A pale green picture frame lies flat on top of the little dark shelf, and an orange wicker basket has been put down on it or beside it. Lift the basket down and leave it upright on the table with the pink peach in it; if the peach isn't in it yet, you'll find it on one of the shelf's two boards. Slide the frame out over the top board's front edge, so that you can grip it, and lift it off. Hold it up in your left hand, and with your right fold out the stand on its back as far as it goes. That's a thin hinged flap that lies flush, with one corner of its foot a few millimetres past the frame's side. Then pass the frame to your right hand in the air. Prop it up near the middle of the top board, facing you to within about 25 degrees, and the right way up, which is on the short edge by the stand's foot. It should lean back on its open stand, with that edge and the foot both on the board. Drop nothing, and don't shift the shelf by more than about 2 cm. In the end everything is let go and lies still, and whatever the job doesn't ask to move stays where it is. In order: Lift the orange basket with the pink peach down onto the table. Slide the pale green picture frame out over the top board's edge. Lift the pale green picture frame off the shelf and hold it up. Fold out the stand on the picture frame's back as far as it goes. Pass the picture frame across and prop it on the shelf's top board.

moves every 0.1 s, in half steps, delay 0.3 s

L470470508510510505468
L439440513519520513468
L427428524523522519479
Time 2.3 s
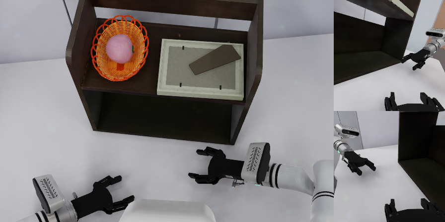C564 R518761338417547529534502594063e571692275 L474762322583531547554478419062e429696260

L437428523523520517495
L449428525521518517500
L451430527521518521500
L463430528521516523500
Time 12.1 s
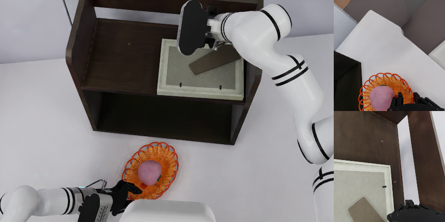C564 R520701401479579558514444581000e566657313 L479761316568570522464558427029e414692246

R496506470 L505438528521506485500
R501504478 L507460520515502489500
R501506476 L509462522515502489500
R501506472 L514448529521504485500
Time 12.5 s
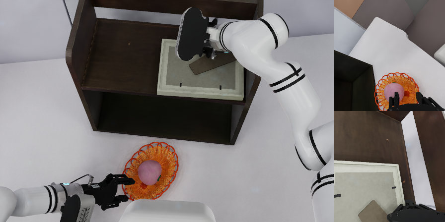C564 R519704397478579557517445582000e566660311 L477748320574561529467570437044e411690243

R499506476 L513456525515504487500
R501506474 L515458523517504487500
R500506470 L518446533523504485500
R501508476 L513458525515502487500
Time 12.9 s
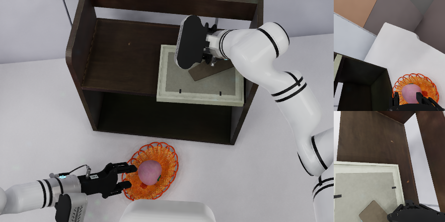C564 R518704393478579557517445582000e567663310 L479739324579551534471579447044e411690244

R504476492 L517456527519504487500
R504444504 L520444537525506483500
R506444492490506509500 L524434543527504481500
R510466471479510515500 L526438541527504481500
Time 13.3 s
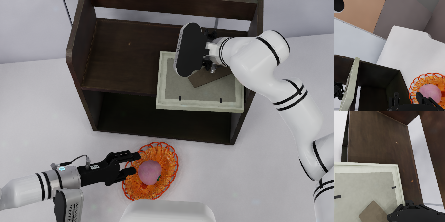C564 R518703389478580556517446583000e568663310 L482730330584539538477589461044e413691246

R511486473482506509500 L519460527517504487500
R509482474483508511500 L520458529515504487500
R508482464477510515500 L520448535523504485500
R509484476483508511500 L517456527517502487500
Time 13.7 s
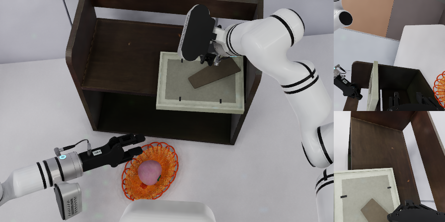C564 R519695386475583550524456586000e568657313 L486719338589522540487597478044e416693252

R507486478484506509500 L517464521513504489500
R507486476484506509500 L515466523515504489500
R507486478486506509500 L515466523515502489500
R505488482488504509500 L513472515512502491500e499494524
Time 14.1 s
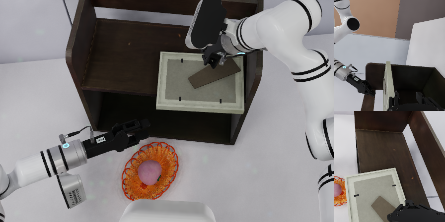C564 R520693380470587539533471590000e569654314 L489711343591509540494599491044e419693258

R505492490492504504500 L509482510506502494500e493494516
R505492490492504504500 L500494506
R503490486490504507500
R505490486492504506500
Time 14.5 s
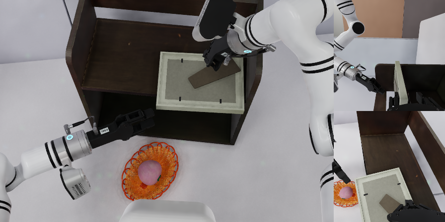C564 R521691376467588533537480591000e569652314 L492705347592500539500600500044e420693263

R503492488492502504500
R505494490492502504500
R504492492494504504500
R503492490494504504500 Le488494499
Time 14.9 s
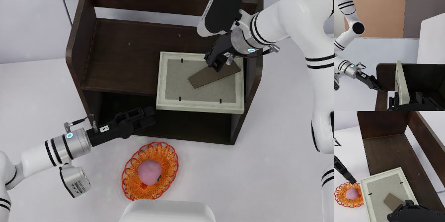C564 R521690373464589528540487591000e569650315 L492705347592500539500600500044e419692263

R504494492494502504500 Le486494499
R504494496 L496500504
R502496500
hold
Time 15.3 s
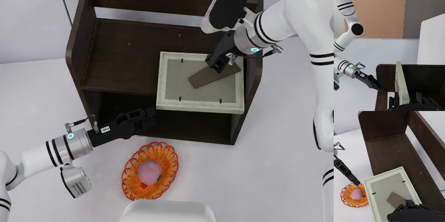C564 R522689372462589525542493590000e570650315 L492704347592500539500600500044e418692263

hold
hold
hold
hold
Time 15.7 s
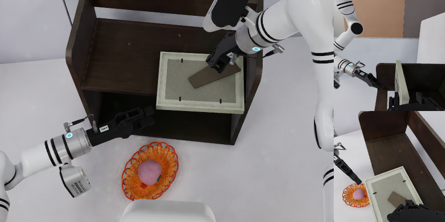C564 R522689372462589525542493590000e570649315 L492705347592500539500600500044e418691264

hold
L515500517500498500500
L530500534500496502500
L540498536
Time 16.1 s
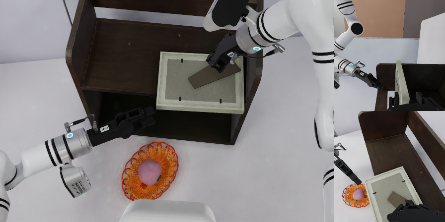C564 R522689372462589525542493590000e570649315 L492705347592500539500600500044e418691264

L538500530500498500500
L529500524
L515498511500500500460
L504498502500500500460
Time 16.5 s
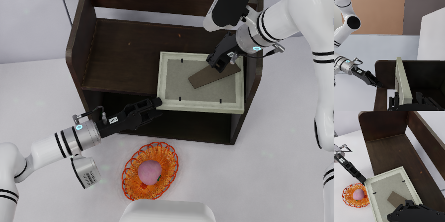C564 R522689372462589525542493590000e570649315 L498705354591501542499600500044e421691268

L502500500500500500469
L502500500500500500481
L500500500500500500481
L500500500500500500481
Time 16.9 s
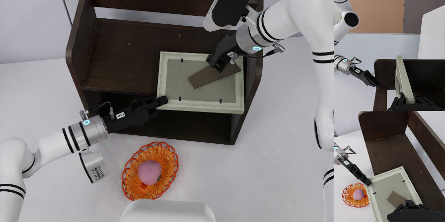C564 R522689372462589525542493590000e570649315 L499705356591501542499600500019e422691269

L499476488
L501452474500500498490
L497464480
L494492496e486496493
Le488496501
L496496500
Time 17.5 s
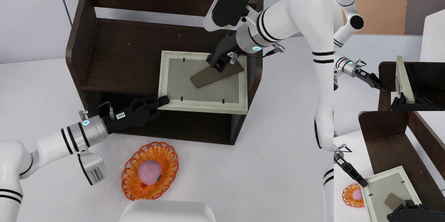C564 R522689372462589525542493590000e570649315 L500699352591500541500600500019e420692266

L498496502
L500496500
L500496500
L500496500
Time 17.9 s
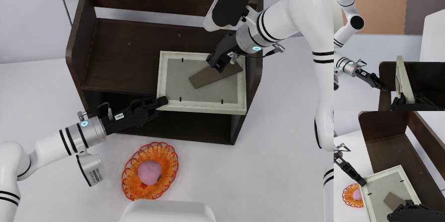C564 R522689372462589525542493590000e570649315 L499699353591501542500600499019e419691266

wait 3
R499496482488504509540 L489500479502502500490
R498492462477508519540 L478500457502506500490
R500492456473510523535 L469506448500506502490
R502494456473510523515 L469506450500506502490
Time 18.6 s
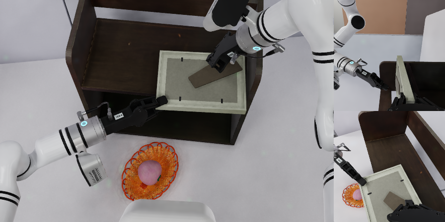C564 R522688370460589522543497590010e571649315 L499698351591500541500600501019e418691264

R502496456471508524500 L469504450500506502490
R502496454471508524500e531506488 L471504449500506502490
R502498454471510524500e533510486 L471502449500508502490
R502498456471508524500 L471500451500510504490
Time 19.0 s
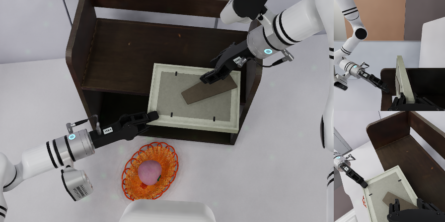C564 R521686361445583508547522585044e574650314 L493699341593500536499600502019e414691258

R502500454471508522500 L473496453502510504490
R499500452471508522500 L472496455502510504490
R497504450469508522500 L472496455502510504490
R497506450467508522500e531528474 L474492457502510504490
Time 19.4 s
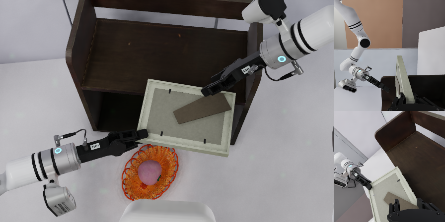C564 R521685352432574496546547575044e578653311 L488698330596502530497600503019e410689254

R497508448469506524500e534530470 L474490457502512504490
R504504454471508524500 L474490459502512504490
R501508452469508522500 L476490461504512506490
R497508448467506522500 L476488461504514506490
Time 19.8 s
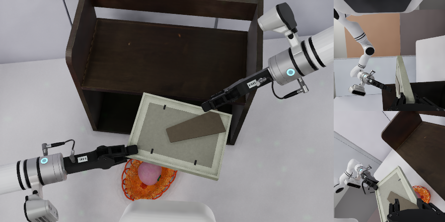C564 R521685342421560485540569561044e582659307 L484696321598504521495600505019e405686251

R497510450469506520500 L478486463504514506490
R498510458475504517500e522528465 L482488471504512504490
R498508466481502515500e524520469 L485490479502510504490
R503502486488504509500 L491494490
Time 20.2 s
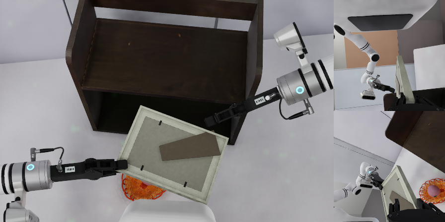C564 R521686332412543478532585542044e585665301 L479694313599507512492599509019e401683251

R501504488490504505500 L492496494500502502490e500500500
R499504484490502507500 L493494490502504502490e502502502
R499504482490502507500 L495496488
R499504486490502507500e517502483 L495496490500504502490
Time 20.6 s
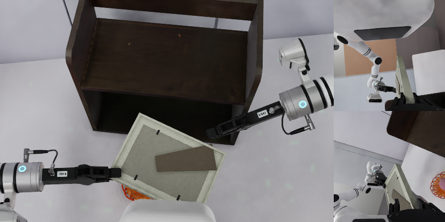C564 R521687327409534476526591532044e588669297 L477692310599509507490599511019e399681252

R497504486492500506500e519500485 L494496492500504502490
R502502494494504504500 L494496494
R502502492494502504500 L496496494502504500490
R499504490492502504500 L496496494
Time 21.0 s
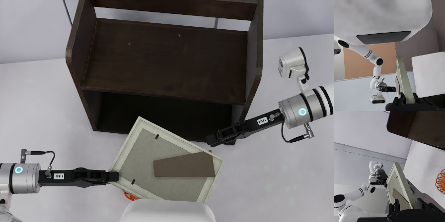C564 R520688324408528474522594526044e589671294 L476691307599510503490599512019e399681252

R498502492 L496498500
R498502496e508498496
Re508494500
hold
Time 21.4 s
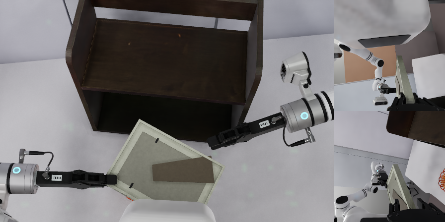C564 R521688323407525475520595522044e591671292 L476691306599510501490599513019e398680253

hold
hold
hold
hold
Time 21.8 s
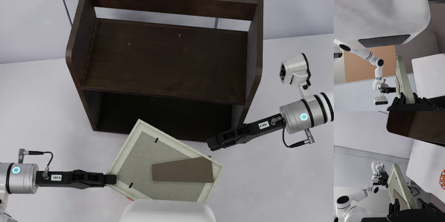C564 R520688323407525475519596522044e592672291 L475691306599510501490599513019e398680253

hold
R495502490
R493502482502498498500
R491504478
R489502479
R493490484e515498485
R500476492e520486493
R506468496
